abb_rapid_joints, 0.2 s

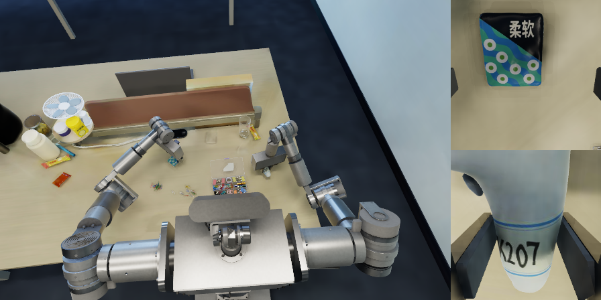R joints 140 -88 -111 -80 22 126 11, 443 -203 66, 0 1 -100, 26 -97 -1, 34. L joints -132 -81 142 -88 -38 103 -10, 549 251 81, 5 -5 -100, -69 -72 0, 80. Camera -118 10 1237, 51 -2 -86, -6 -100 -2
T_ROB_R: MoveAbsJ [140.0,-87.9,-111.1,-80.3,22.3,125.9,10.8], vmax, fine, tool0;
T_ROB_R: g_MoveTo 33.6;
T_ROB_L: MoveAbsJ [-132.4,-81.1,141.9,-87.5,-38.2,103.0,-9.6], vmax, fine, tool0;
T_ROB_L: g_MoveTo 80.0;

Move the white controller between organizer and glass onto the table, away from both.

T_ROB_R: MoveAbsJ [133.9,-84.3,-107.6,-90.5,21.9,130.1,17.1], vmax, fine, tool0;
T_ROB_R: g_MoveTo 22.7;
